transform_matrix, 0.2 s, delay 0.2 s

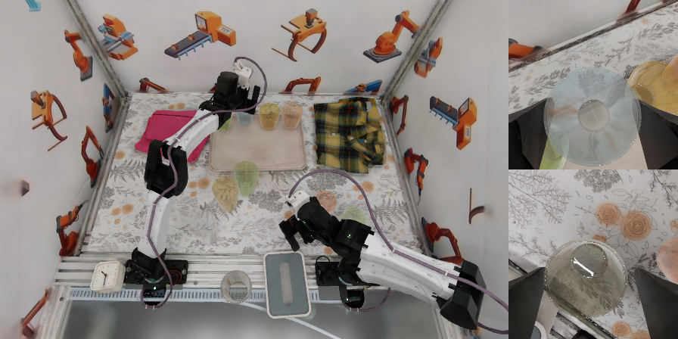R 132 -151 64, 49 40 -77, 63 -78 0, 95. L 601 33 150, 82 -37 -44, -41 -91 -1, 84. Camera -137 -6 946, 48 0 -88, 1 -100 0
right matrix: 0.599 0.632 0.492 0.132 0.486 -0.775 0.403 -0.151 0.636 -0.002 -0.772 0.064; gripper: 0.095
left matrix: 0.397 -0.411 0.821 0.601 -0.184 -0.912 -0.367 0.033 0.899 -0.006 -0.437 0.150; gripper: 0.084

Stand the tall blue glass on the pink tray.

right matrix: 0.584 0.654 0.480 0.133 0.503 -0.756 0.418 -0.146 0.637 -0.003 -0.771 0.065
left matrix: 0.431 -0.419 0.799 0.595 -0.200 -0.908 -0.368 0.034 0.880 -0.001 -0.475 0.131; gripper: 0.043
